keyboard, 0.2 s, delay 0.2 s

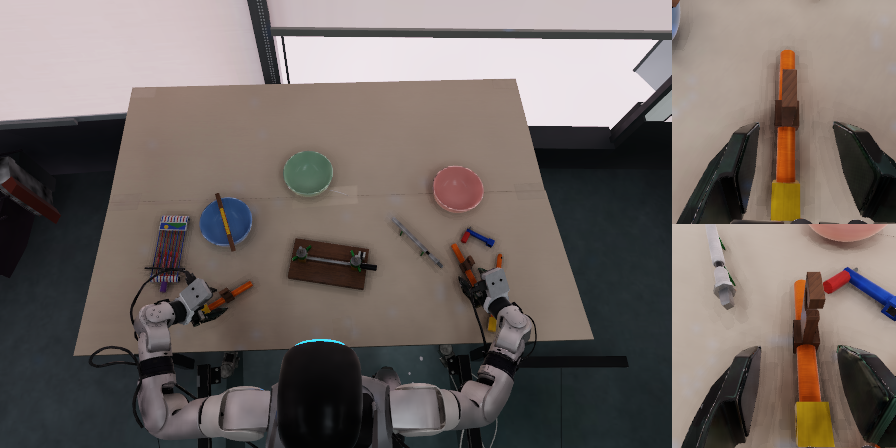R 331 1042 303, -34 49 80, 92 2 38, 49. L -276 1032 241, 61 69 39, 55 -1 -84, 48. Camera 1077, 0 92 39, 100 0 0

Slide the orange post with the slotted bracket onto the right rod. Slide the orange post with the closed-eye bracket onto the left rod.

R> x1 L> a1 x1
